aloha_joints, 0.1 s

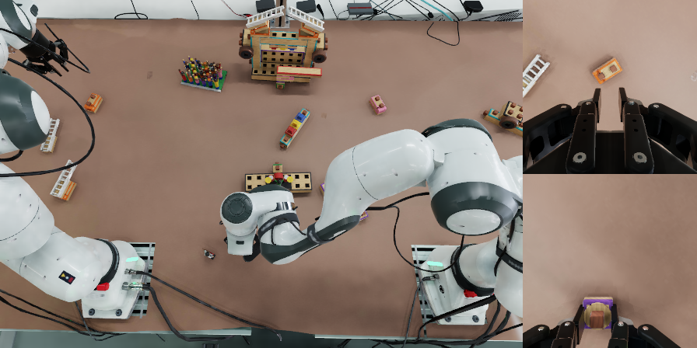R joints 54 44 29 -103 -31 138 -123, 104 120 16, -1 0 -100, -68 73 0, 31. L joints -28 19 50 -114 -21 129 -8, 583 708 210, 8 1 -100, 64 -77 5, 23. Camera -49 58 1044, 33 1 -95, 1 -100 -1
[-0.494, 0.334, 0.873, -1.996, -0.362, 2.255, -0.143, 0.25, 0.941, 0.765, 0.502, -1.789, -0.546, 2.411, -2.151, 0.35]

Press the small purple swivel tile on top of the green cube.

[-0.494, 0.334, 0.873, -1.996, -0.362, 2.255, -0.143, 0.26, 0.937, 0.756, 0.503, -1.801, -0.546, 2.413, -2.151, 0.00]
